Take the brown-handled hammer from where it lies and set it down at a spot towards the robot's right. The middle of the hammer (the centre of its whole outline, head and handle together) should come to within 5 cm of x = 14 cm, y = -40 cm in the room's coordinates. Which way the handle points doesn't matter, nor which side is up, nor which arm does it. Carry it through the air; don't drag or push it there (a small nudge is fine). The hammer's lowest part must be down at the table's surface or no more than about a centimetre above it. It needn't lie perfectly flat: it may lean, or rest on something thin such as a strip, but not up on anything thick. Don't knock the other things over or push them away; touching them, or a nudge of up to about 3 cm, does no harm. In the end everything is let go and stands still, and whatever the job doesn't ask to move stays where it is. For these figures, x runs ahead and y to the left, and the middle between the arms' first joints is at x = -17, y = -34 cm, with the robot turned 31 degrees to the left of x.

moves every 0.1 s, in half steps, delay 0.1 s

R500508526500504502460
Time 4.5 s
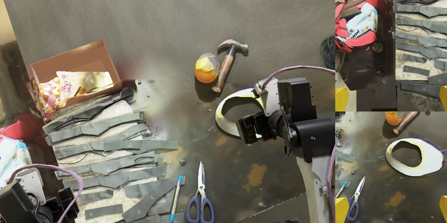C569 R555741340480586547592500538094 L429743288481587545592501539095

R499518550498508504460
R499538595497518508470
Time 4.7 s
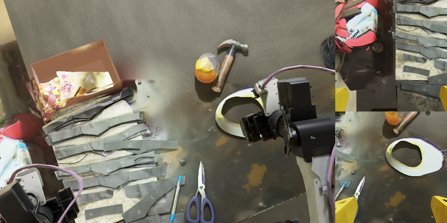C569 R555742341481587546593500538066 L429743288481587545592501539095

R498550631499528514491
R498562653502540520495
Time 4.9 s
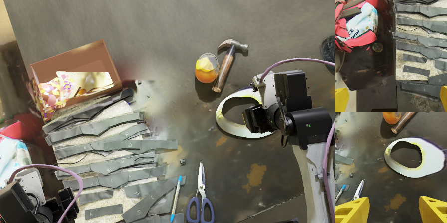C569 R555747350482588543595503532047 L429743288481587545592501539095

R499566659504546524500
R499570657504552526500
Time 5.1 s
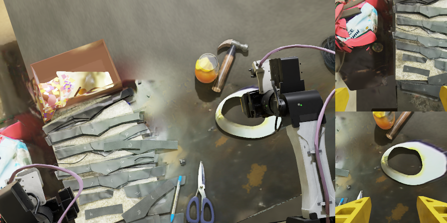C569 R555753358483589543597507525047 L429743288481587545592501539095

R501572657506556526500
R501576657507558528500
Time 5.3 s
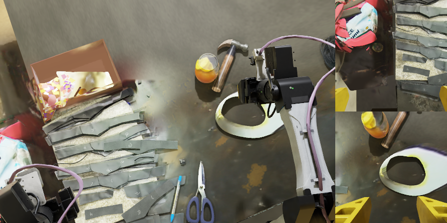C569 R555761369484589542598512512047 L429743288481587545592501539095

R503574656509560527500
R503572656510556525500
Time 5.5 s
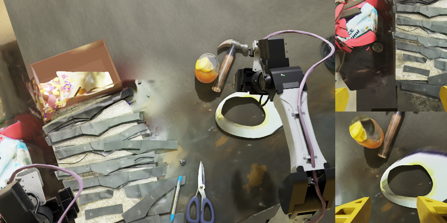C569 R555770379485590541598518498047 L429743288481587545592501539095

R502572654512554523500
R502572646512544519500
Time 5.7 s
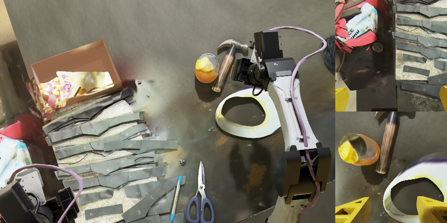C569 R555779389486590542596523485047 L429743288481587545592501539095

R503572638511536515500
R503560620513524509500
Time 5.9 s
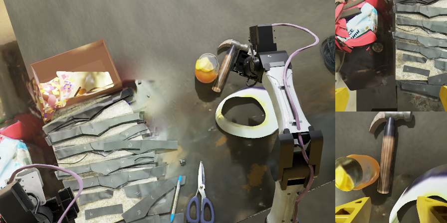C569 R554787399486589543593526475047 L429743288481587545592501539095

R502550604513514505500
R502532580512508501500
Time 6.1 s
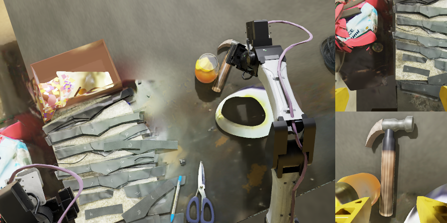C569 R554794407487589544591528470047 L429743288481587545592501539095

R500518568512506501500
R502506546510504499500
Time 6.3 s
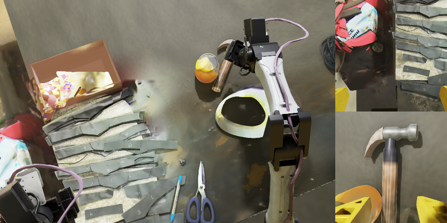C569 R554798412487588545590529469047 L429743288481587545592501539095

R503496532508504499500
R504494522508504499500
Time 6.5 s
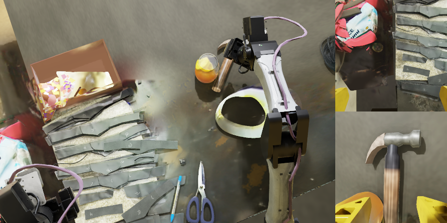C569 R553799415487588546590530469047 L429743288481587545592501539095

R504494518506502499500
R506496518506502499500
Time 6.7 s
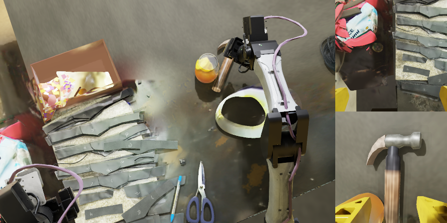C569 R553799415487588546590530469047 L429743288481587545592501539095

R503496516506502499500
R505498516506502499500
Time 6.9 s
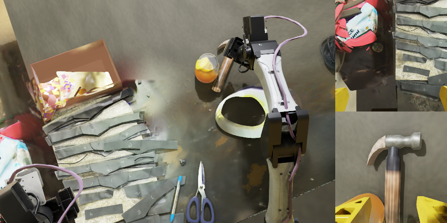C569 R553798415487587547590530469047 L429743288481587545592501539095

R505500512
R503500508
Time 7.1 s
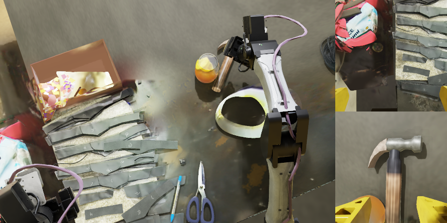C569 R554798416487587548590530469047 L429743288481587545592501539095

R502500504
hold
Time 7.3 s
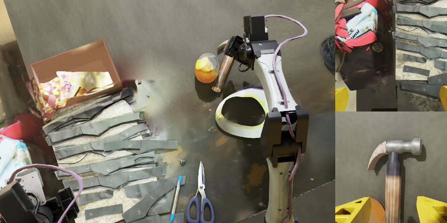C569 R554799417488587549590530469047 L429743288481587545592501539095

hold
hold
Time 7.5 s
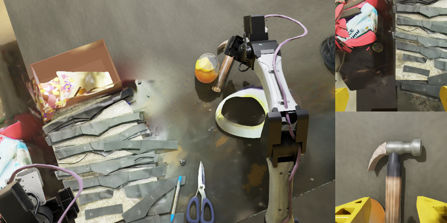C569 R554798417488586549590530469047 L429743288481587545592501539095

hold
R499518512500502500500
R498536526500504500500
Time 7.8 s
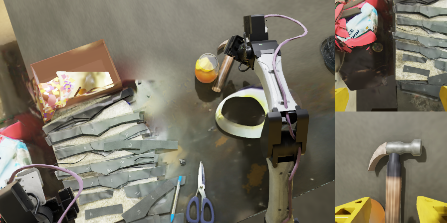C569 R554798417488586549590531469047 L429743288481587545592501539095

R496556539498508500500
R494568539498508500500
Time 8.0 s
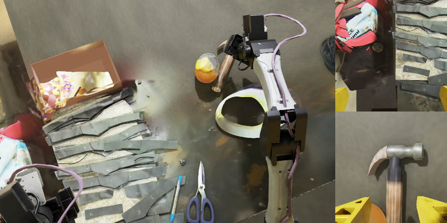C569 R554801420488586550590531468047 L429743288481587545592501539095

R493564533498508500500
R492554527
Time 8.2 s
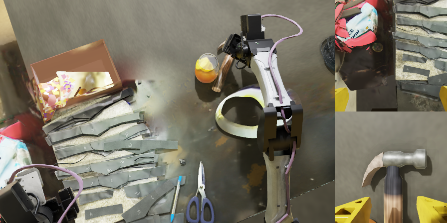C569 R554807423489587549589530465047 L429743288481587545592501539095

R494536527
R492526525
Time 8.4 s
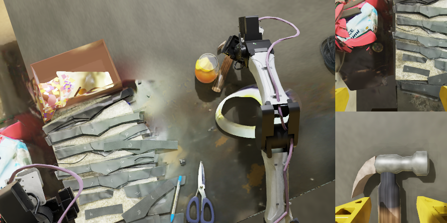C569 R554812425490587548588530464047 L429743288481587545592501539095

R494520519
R493518513
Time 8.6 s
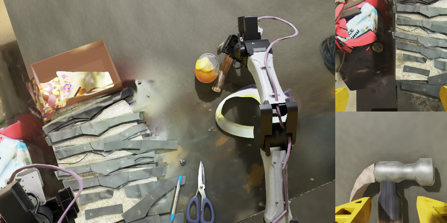C569 R554814427490586549588531463047 L429743288481587545592501539095

R494514503
R494510499
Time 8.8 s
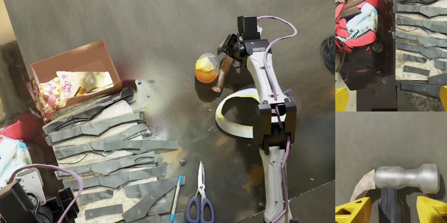C569 R554815429491586550588531463047 L429743288481587545592501539095

R494506497
R494506497
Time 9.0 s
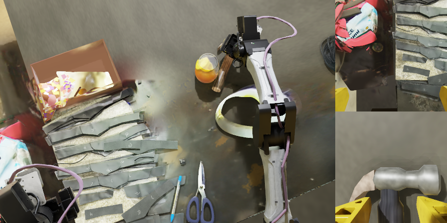C569 R554816429491586550588531463047 L429743288481587545592501539095

R494506497
R494506497
R494504497
R494506497
R494504497
R496504496
R498504498
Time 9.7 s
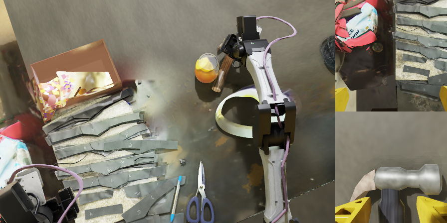C569 R554816429491586550588531463047 L429743288481587545592501539095

R500504498
R502504498
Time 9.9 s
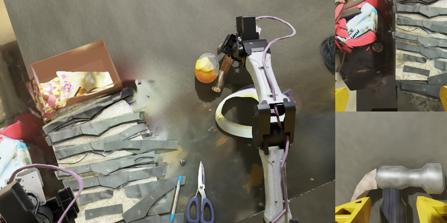C569 R553816429491586550588531464047 L429743288481587545592501539095

hold
hold
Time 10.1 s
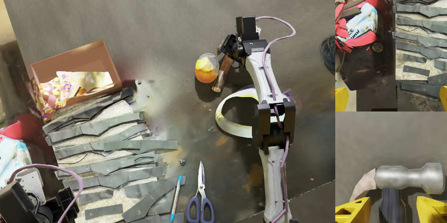C569 R553816429491586550588531464047 L429743288481587545592501539095

hold
R496504500498500500460
R494508503498500500460
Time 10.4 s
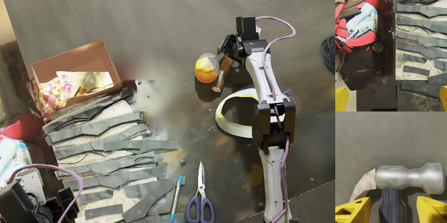C569 R553816429490586550588531464037 L429743288481587545592501539095

R494508501498500498474
R496508498498500498474
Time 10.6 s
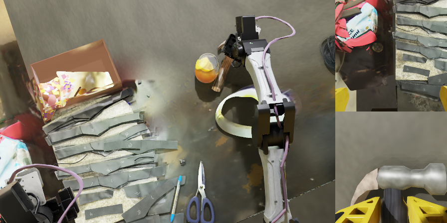C569 R553816429490586550588531463027 L429743288481587545592501539095

R499494494498500498474
R501478492
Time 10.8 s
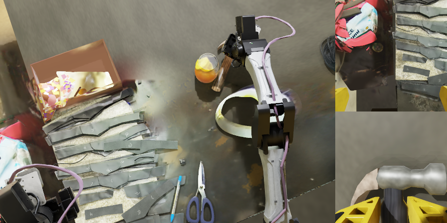C569 R553816429490586550588531463027 L429743288481587545592501539095

R505450485
R508420479
R511388467
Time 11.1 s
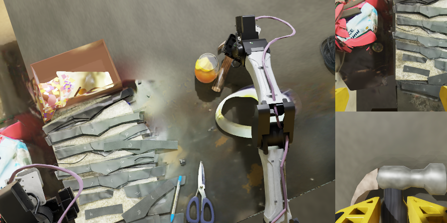C569 R553816428491587549588530463027 L429743288481587545592501539095

R512356459
R509342451508498501490
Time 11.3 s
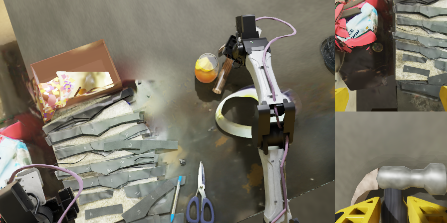C569 R554815425492589544588527461027 L429743288481587545592501539095

R507332449514498503490
R504346457520498502490
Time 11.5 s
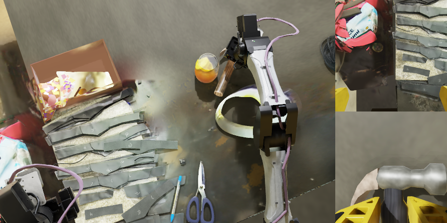C569 R554811420492591541588525460027 L429743288481587545592501539095

R503368470522498502490
R501396490522498502490
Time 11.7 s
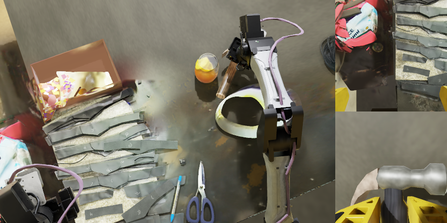C569 R555804415492591541588525460027 L429743288481587545592501539095

R499414508522498504490
R498420516522498504490
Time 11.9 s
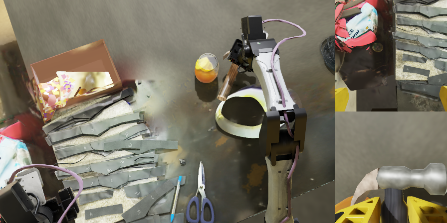C569 R555802413493591540588525460027 L429743288481587545592501539095

R498418516522498504490
R498418516520498504490
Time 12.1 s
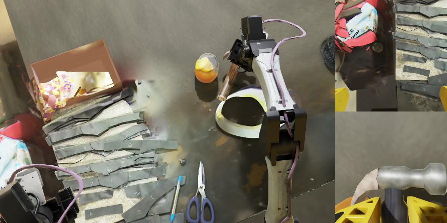C569 R555802413493591541588525460027 L429743288481587545592501539095

R498418516520498504490
R497420514520498504490
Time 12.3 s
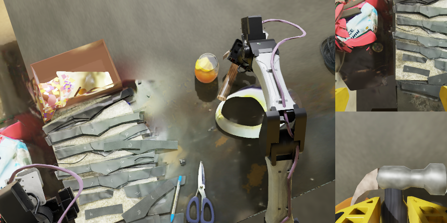C569 R555802414493591541588525460027 L429743288481587545592501539095

R497424514520498502490
R499440512516498502490
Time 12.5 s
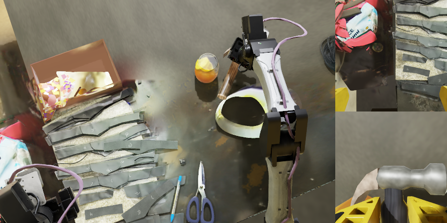C569 R555798414492589544588527461027 L429743288481587545592501539095

R499472508508500501490
hold
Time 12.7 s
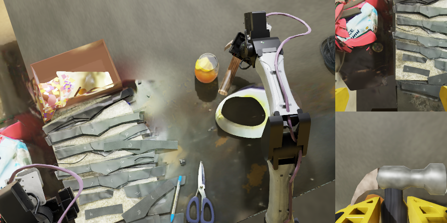C569 R555791416492586550588530463027 L429743288481587545592501539095

R498520498
R500520498
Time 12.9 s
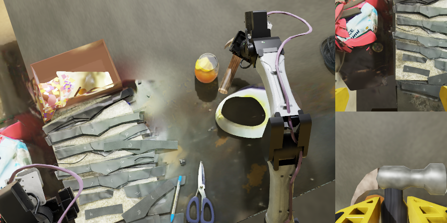C569 R555790416492586551588530464027 L429743288481587545592501539095

R500520498
R500520498
R500520498
R500518498
R500518498
R500518498
R500514498
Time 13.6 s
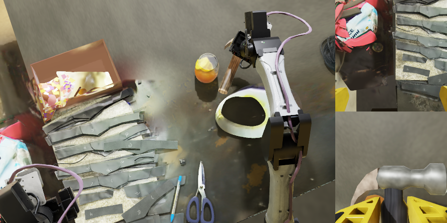C569 R555791416492586550588530463027 L429743288481587545592501539095

R500506498
hold
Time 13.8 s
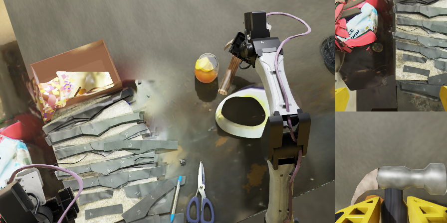C569 R555792416492586550588530463027 L429743288481587545592501539095

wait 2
R497496466500498500490
R496494432500496500490
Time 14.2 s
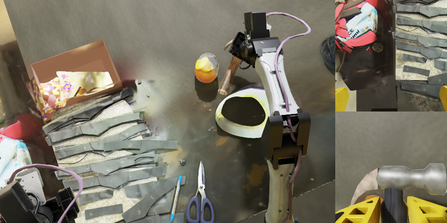C569 R555793415492587549588530463027 L429743288481587545592501539095

R493484380500492500490
R487442359510488501490
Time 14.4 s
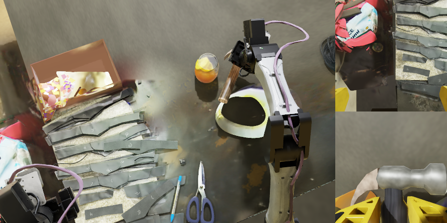C569 R556800407492590542588526461027 L429743288481587545592501539095

R479412359522484504490
R475408364528482503490
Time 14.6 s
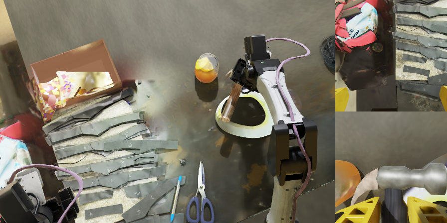C569 R556800392492592538589524461027 L429743288481587545592501539095

R475434362526480504490
R478462353518480502490
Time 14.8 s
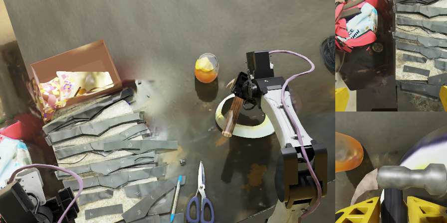C569 R554793380489590543590527466027 L429743288481587545592501539095

R482488351512482501490
R482496353510482501490
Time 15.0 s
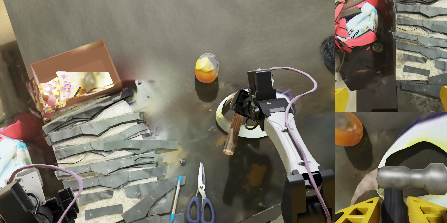C569 R553792366487589544591528471027 L429743288481587545592501539095

R484514369510486501490
R485530381510490501490
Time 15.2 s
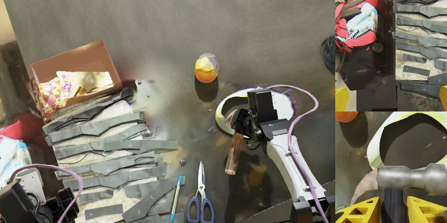C569 R552793353485588544592529475027 L429743288481587545592501539095

R490558419508494501490
R495578448508500501490
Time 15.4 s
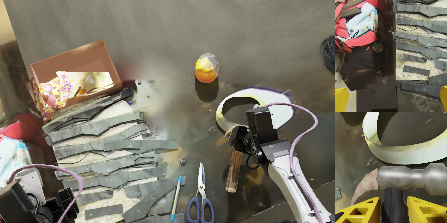C569 R551796342483588544593529479027 L429743288481587545592501539095

R499580484510502501490
R496570504512502501490
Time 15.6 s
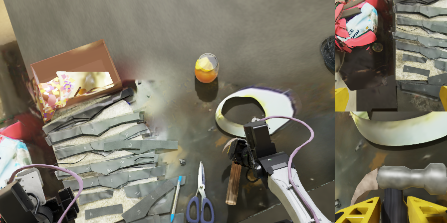C569 R551804336482589542593529479027 L429743288481587545592501539095

R496550520516502500490
R494542527516502500490
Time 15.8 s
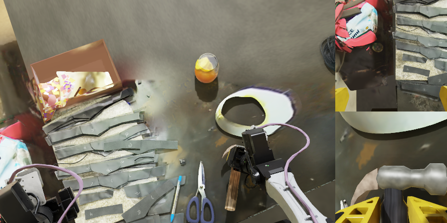C569 R551811334482589541593528478027 L429743288481587545592501539095

R496530524516502500490
R498522520512502501490
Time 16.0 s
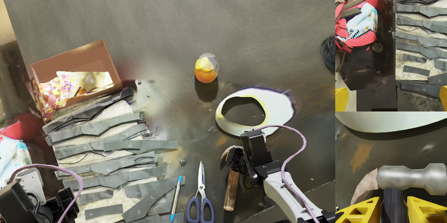C569 R551815335482589543593529479027 L429743288481587545592501539095

R498508516512502501490
R499502512510502499490
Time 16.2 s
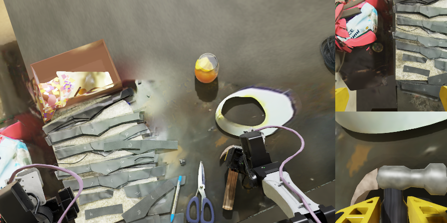C569 R550816336482588544593530479027 L429743288481587545592501539095

R501502506506502499490
R502502502
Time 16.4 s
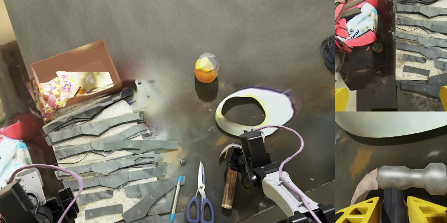C569 R550816337481587546593531479027 L429743288481587545592501539095

R502504502
R502504500
